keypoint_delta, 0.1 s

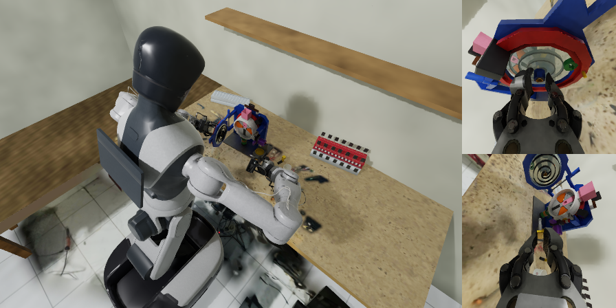R 141 969 756, -50 34 80, 42 -71 57, 11. L -77 999 988, 93 18 -31, -34 71 -62, 22. Camera 1164, 0 77 63, 100 0 0

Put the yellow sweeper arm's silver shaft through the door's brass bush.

R500500500505492506496508493 L498500511501485501487516473
